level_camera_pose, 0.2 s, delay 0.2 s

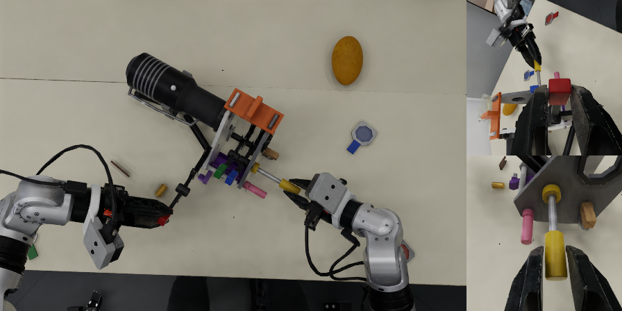R 105 734 128, -75 48 45, 51 -2 86, 16. L -105 626 68, 90 44 -8, -42 76 -49, 16. Camera 840, 0 97 25, 100 0 0
R526683282425548545551498586016 L474657267590544492458576451016

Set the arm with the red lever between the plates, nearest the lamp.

R526683282425548545551498586000 L477655268593535488465574442000
